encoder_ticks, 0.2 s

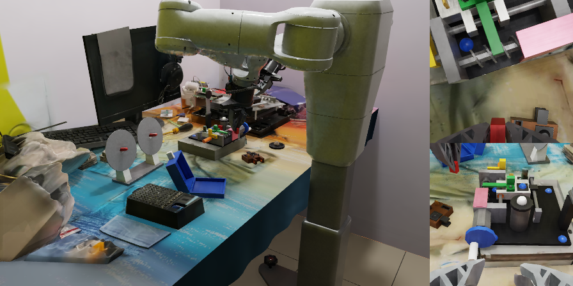R joints -143 25 108 -88 74 -25 60, 385 -236 169, 4 83 -56, 100 -6 -1, 26. L joints -7 -62 20 -123 -158 11 70, 307 2 112, 21 -8 -97, -35 -94 0, 8. Camera -335 999 522, 55 -75 -36, -81 -59 -1
416,2335,3280,1044,2892,1762,2726,26,1966,1339,2274,654,254,2168,2848,8

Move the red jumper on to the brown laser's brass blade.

416,2335,3280,1044,2892,1762,2726,26,1987,1333,2307,592,317,2160,2833,1
